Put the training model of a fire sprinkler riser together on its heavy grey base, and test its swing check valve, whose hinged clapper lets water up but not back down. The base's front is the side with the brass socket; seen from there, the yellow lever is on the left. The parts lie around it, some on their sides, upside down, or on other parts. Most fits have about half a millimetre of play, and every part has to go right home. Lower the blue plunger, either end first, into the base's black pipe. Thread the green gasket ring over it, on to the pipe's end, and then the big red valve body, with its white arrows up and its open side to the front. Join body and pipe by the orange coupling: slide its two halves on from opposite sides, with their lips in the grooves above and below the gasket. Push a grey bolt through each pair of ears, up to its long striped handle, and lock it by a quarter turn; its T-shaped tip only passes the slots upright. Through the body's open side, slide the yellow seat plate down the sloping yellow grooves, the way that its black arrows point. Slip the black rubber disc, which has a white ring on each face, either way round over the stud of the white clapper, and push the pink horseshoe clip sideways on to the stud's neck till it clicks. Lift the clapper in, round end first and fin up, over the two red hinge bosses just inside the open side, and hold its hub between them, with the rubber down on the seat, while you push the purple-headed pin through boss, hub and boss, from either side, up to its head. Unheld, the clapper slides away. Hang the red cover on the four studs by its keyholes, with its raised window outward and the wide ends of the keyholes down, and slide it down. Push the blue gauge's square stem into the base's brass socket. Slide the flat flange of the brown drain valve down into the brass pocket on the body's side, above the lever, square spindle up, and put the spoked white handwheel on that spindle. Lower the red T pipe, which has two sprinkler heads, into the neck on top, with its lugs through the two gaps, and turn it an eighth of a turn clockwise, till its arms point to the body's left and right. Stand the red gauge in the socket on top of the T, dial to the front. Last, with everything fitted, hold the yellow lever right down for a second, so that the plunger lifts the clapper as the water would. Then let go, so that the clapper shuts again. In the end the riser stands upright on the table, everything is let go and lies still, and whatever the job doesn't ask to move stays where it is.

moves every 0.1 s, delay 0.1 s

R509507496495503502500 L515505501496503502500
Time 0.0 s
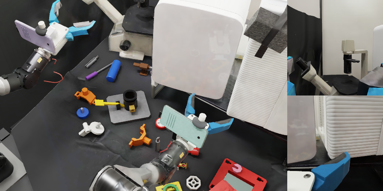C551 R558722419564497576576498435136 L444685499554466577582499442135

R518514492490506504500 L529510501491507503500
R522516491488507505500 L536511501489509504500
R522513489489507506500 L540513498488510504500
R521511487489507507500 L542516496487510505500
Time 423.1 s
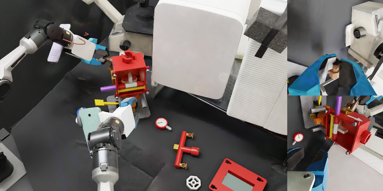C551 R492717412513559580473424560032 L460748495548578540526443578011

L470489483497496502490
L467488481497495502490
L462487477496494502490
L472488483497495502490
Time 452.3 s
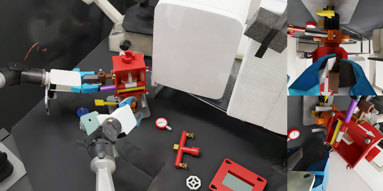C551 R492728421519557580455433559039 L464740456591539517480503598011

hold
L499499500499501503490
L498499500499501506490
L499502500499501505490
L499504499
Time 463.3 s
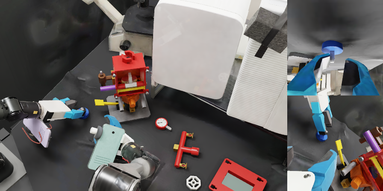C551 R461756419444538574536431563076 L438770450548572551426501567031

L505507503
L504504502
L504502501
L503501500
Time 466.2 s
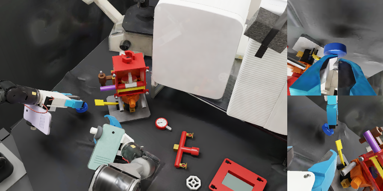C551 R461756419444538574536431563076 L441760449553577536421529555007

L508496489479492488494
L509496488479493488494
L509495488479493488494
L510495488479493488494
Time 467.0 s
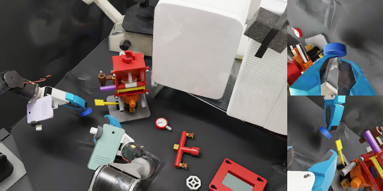C551 R461756419444538574536431563076 L445760443565575513424563518007

L512497485478493487494
L512499483478493487494
L511500482477493487494
L512499481476493487494
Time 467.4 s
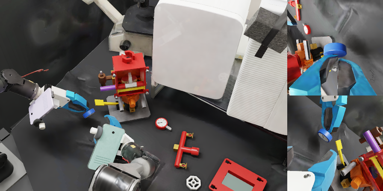C551 R461756419444538574536431563076 L448760441574567503433574492007

L512498481476494487494
L513497481477493487494
L513496481477493486494
L514496480477493486494
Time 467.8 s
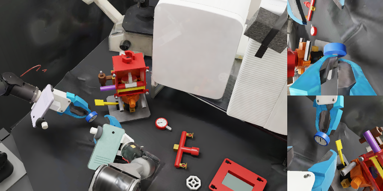C551 R461756419444538574536431563076 L450762436581558496444576467007

L514495481479494487494
L512493484484496489494
L511491486488498491494
L510491487490499492494
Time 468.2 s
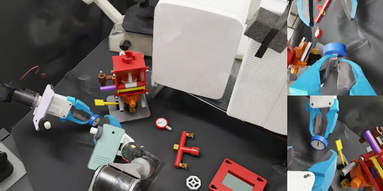C551 R461756419444538574536431563076 L453763433586550492454572449007

L510491486490499492494
L510491485490499492494
L510490485490499492494
L509490487492500493494
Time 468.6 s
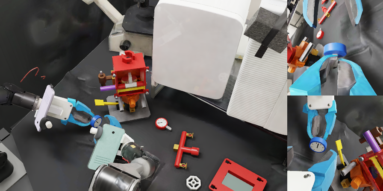C551 R461756419444538574536431563076 L454763431589546492459569440007

L508490488495501494494
L507490489497502495494
L506490489498503496494
L506490489498503496494
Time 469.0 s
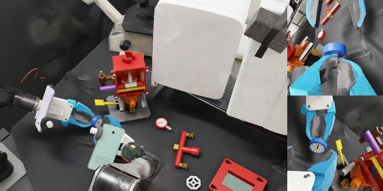C551 R461756419444538574536431563076 L455763431590544492462568437007

L506490490498503496494
L505491491499503497494
L503495495
L502497498
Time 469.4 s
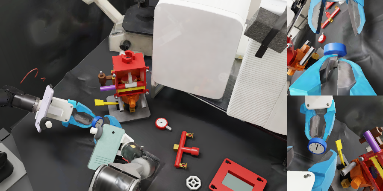C551 R461756419444538574536431563076 L456761428591541489462568437007

L501498500
hold
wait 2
R496502506498501503500
R493503511496501505500
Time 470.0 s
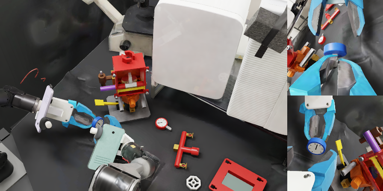C551 R461756419444538574536431563076 L456761428591541489462568437007

R494503510496501505500
R494504511497501503500
R494505510
R494506510
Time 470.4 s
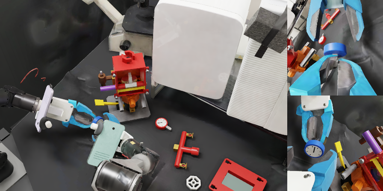C551 R459756422442537573539434565076 L456761428591541489462568438007

R498506508
R499506507
R498506508
R497507509
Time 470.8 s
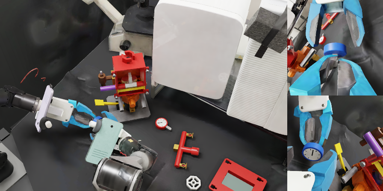C551 R457757424442537572540435565076 L456761428591541489462568438007

R497507509
R499506507
R501505505
R502505503
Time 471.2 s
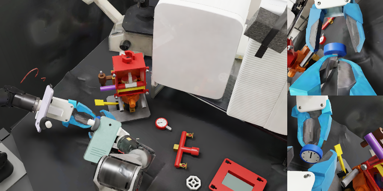C551 R456758425442537573540435565076 L456761428591541489462568438007

R502504503500501499460
R502504503500501499460
R501504502500501500460
R501503502500501500460
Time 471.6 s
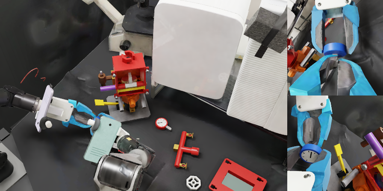C551 R456758426442537573540435565047 L456761428591541489462568438007

R501503501499501500460
R502502501499501500460
R502502500
R502502500
R501502500
R501502500
R502502500
R501502500
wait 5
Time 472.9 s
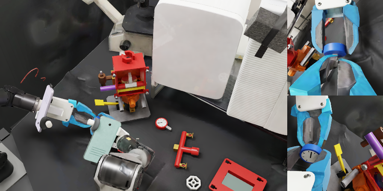C551 R456758426443537573540435565046 L456761429591541490462568438007

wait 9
L500500499500500500514
L500500499500500500511
L500500499500500500507
R496494499 L499502503
R494492499502498501490 L498503504
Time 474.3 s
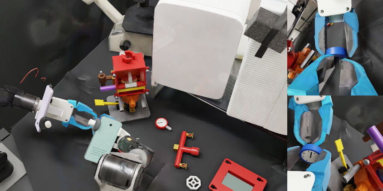C551 R458761426445540573540436565046 L457760428591540488462568438017

R494492499502498501490 L499503503
R495492499502498501490 L485500508501498502500
R495493499 L472497512501497502500
R496493500 L467495513507498505500
R498496500 L470494512513500508500
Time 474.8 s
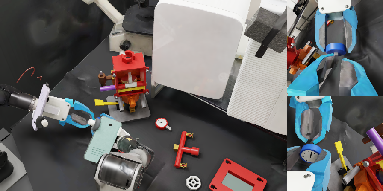C551 R457760426444539573540436565046 L452759429591541490462568437017

R512497492500502502490 L477494512519504510500
R525498485498504504490 L482495512521506510500
R533501485496509509490 L486495512522508509500
R535505489494512513490 L488495513523509509500
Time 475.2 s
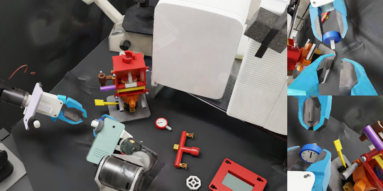C551 R462758423445537575546438564046 L445757431586550493452576456017

R532508495493514515490 L490494513523510509500
R531510499492515516490 L491494513523511508500
R530512502491516517490 L493494512523512508508
R530512504491517517490 L494494511524513508508
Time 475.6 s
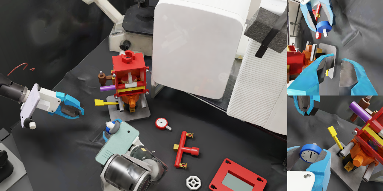C551 R470760421450533580561449560046 L443756434582557495444579477019

R529512507491517518490 L494493512524513508508
R529513508492517518490 L494493512523513508500
R528513509492517518490 L495493512523512508506
R528513510492517518490 L496493512523512508500
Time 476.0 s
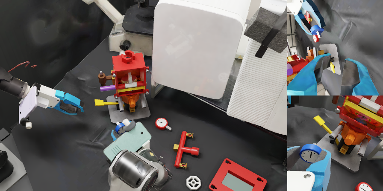C551 R479762423459532585579466551046 L442754435577563496437577505030

R526512512491517518490 L496493513524512508505
R525512514491517518490 L495492516525511508500
R522511521492517518490 L495491518526510508505
R520513526491517517490 L496490520526509508500
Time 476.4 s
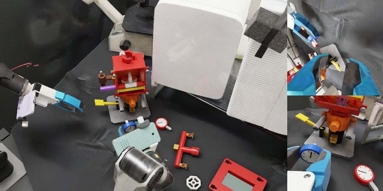C551 R486765427468531590592486538046 L442752435572569498435569532036

R512511531493513512490 L496490521526509508505
R504509533495508507490 L496489522526509507500
R502508522496505504490 L497488522526509507505
R503508511497503502490 L497487522527509507500
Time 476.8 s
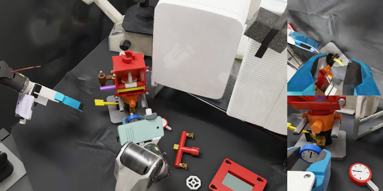C551 R488766437475531591596499527046 L442751437567574506438551559044

R505509503497503501490 L498486522527508507505
R506509502497502501490 L498486522527508506500
R506509501497502501490 L498485523527509506506
R506508501497502501490 L498484523527509506500
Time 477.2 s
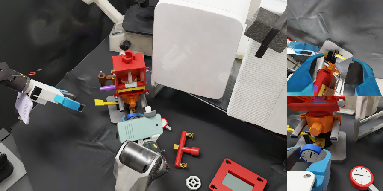C551 R488766438475532591596500527046 L441749439563576515444531577050

R504507500 L499483523527509506505
R503504501 L499481523527509506500
R502502501 L499480524527509505505
L499479524527509505500
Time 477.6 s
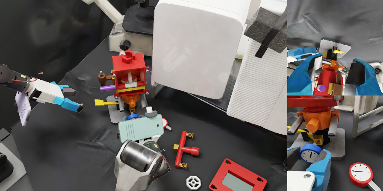C551 R489768438476534591597501526046 L441747441561576523454510588056

L500479524527509505506
L500479523527509505500
L500479522527509505500
L500480522527510505500
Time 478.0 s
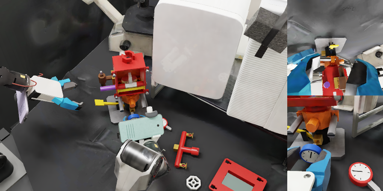C551 R489768438476534591597501525046 L442744445561572534468482593062

L499480521526510506500
L499480521526509506500
L499479521526509505500
L500478522526509505500
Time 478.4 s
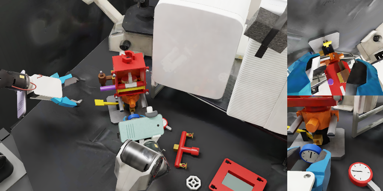C551 R489768438476534591597501525046 L442741447562567542484459590062

L499477522527510505500
L499476521525509504500
L499479519520505502500
L498479519515502500500
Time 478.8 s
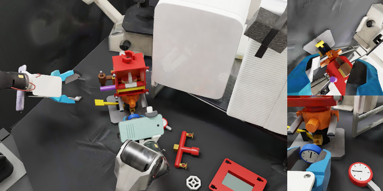C551 R489768438476534591597501525046 L443738449564561547499440580062

L498479519512501499500
L497479518512501500500
L497478519513501500500
L498477520513501499500
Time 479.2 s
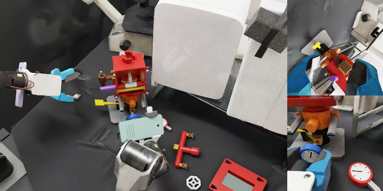C551 R489768438476534591597501525046 L442737451565558549506432573062

L498478519511500498500
L498479517508498497500
L498482516506497497500
L498483516505496497500
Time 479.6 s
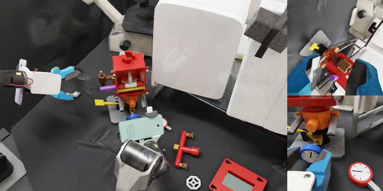C551 R489768438476534591597501525046 L443735452566556549510428569062

L498483515505496497500
L498484515504496496500
L497487513503497497500
L498492508502498498500
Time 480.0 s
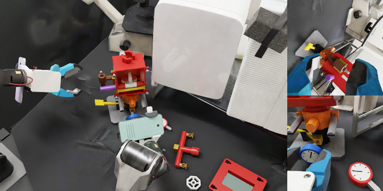C551 R489768438476534591597501525046 L442732455566553553506426567062

L500496503
hold
hold
hold
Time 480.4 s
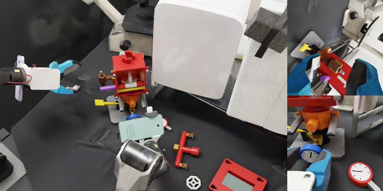C551 R489768438476534591597501525046 L442731456566552554504425566063

hold
hold
hold
R500499503501501499490
R501499506
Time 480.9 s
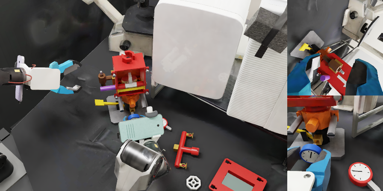C551 R489768438476534591597501525046 L442731456567552554504425566063

R500499505
R499500503
R497501501
R496502500
